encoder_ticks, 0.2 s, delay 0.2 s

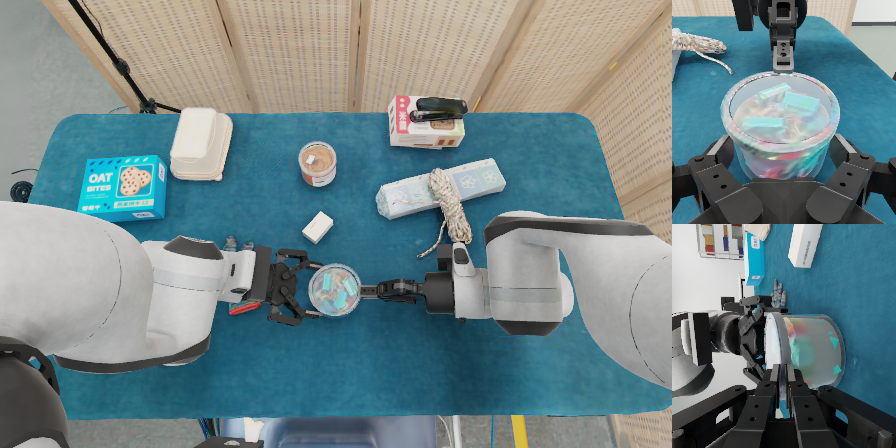R joints -5 27 2 -139 82 107 -120, 410 -47 77, -1 96 -29, 0 -29 -96, 5. L joints -5 26 3 -140 -86 116 119, 410 49 47, 1 -89 -46, -100 -2 0, 83. Camera 281 9 759, 36 2 -93, 8 -100 0
1994,2360,2074,469,2985,3261,678,5,1988,2340,2082,452,1064,3364,3404,83

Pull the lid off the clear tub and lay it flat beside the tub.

1996,2337,2080,460,2988,3250,691,0,1984,2350,2080,456,1059,3374,3408,73
